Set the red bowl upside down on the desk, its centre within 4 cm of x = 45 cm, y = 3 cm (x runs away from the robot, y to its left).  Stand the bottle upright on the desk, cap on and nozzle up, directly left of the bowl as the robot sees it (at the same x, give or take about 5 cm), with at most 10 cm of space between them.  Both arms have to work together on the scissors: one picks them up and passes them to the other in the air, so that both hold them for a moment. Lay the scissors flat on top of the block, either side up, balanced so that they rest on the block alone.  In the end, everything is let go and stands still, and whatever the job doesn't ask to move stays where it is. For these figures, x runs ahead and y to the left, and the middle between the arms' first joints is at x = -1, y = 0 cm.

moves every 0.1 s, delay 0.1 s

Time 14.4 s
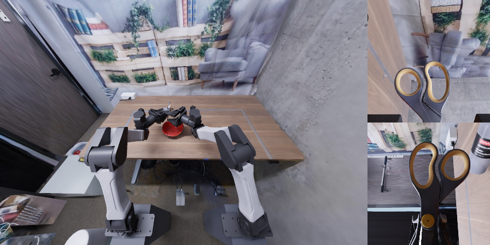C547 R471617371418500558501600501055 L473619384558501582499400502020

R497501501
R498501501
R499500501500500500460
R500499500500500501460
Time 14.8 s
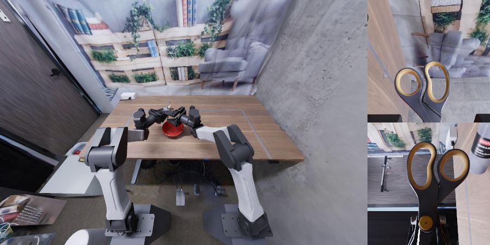C547 R470618372418500558501600501048 L473619384558501582499400502020

R500499500500500500460
R500502500499500500481
R501503500499500499488
R501503500500500499488
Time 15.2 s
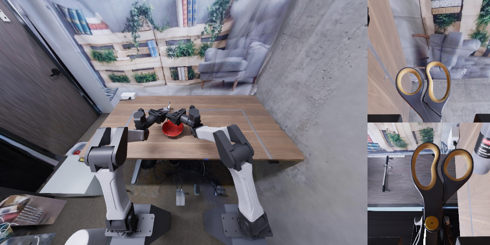C547 R470617372418499558500600502013 L473620384557501582499400502020

R501503499500500499488
R500503499
R501503500
R501503500
R500502499
R500502499
R500502499
R501502500
R500502499
R500502499
R500502499
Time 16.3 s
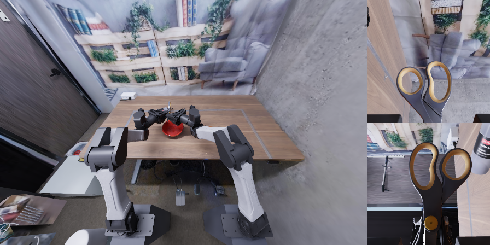C547 R470617372418500558501600502013 L473620384557501582499400502020

hold
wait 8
L500498501501500500527
L500498501501500500527
L500498501501500500525
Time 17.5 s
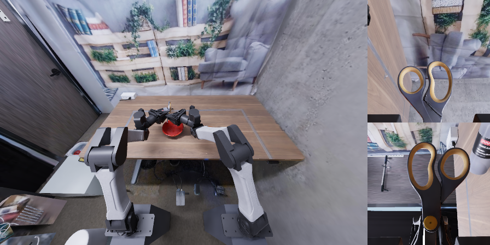C547 R470618372418501558502600501013 L473619383558502582499400503031

R499493501 L499501502
R499491501 L498502502
R499491501 L498502502
R499492501 L498502502
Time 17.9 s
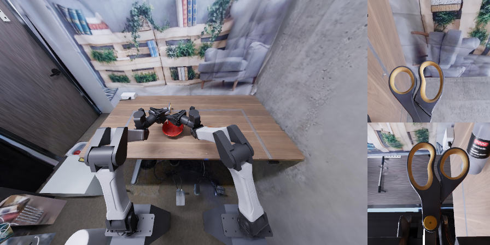C547 R470620371419502558503600500012 L474619383558501581498400503047

R499492501 L499502502
R499492501 L499502501
R509490501 L492503498
R518488501502500502490 L486504494
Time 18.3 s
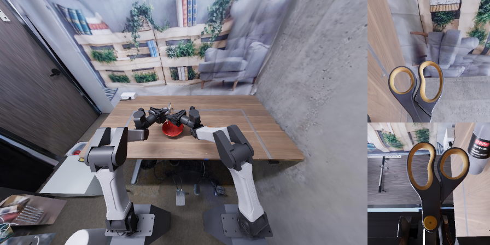C547 R470619371419502558503600501012 L474618383558500581498400502047

R532489498503501496490 L475505488
R544491494503501489490 L466507482497500501500
R551495492503503481490 L459508479496499501500
R550491490508503478490 L461505478
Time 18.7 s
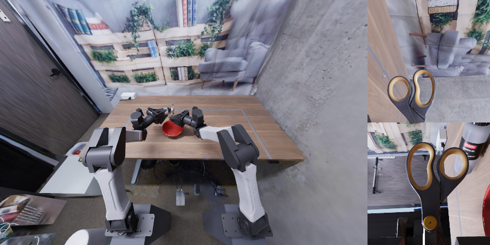C547 R477622371419510558509599495012 L468618382558500582499400500047

R544487486511501475490 L475504478
R541488485511500473490 L484506479498503500500
R543494485510500471490 L491508483497503500500
R548499489510501469490 L494508486497502500500
